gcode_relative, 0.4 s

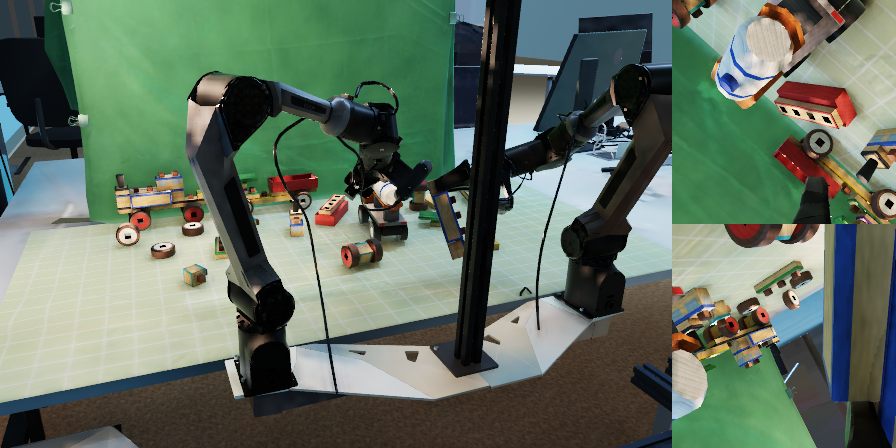R 212 -112 182, 35 87 -35, -77 48 43, 31. L 235 31 200, 75 -27 -61, -23 76 -61, 52. Camera -689 424 499, 88 -31 -36, -33 -94 0

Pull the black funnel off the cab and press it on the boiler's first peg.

T1 G91 G1 X-12.4 Y13.5 Z-6.3 A-7.8 B-7.5 C12.9 S18.8
T2 G91 G1 X20.1 Y43.7 Z9.6 A-8.2 B5.4 C12.5 S52.4
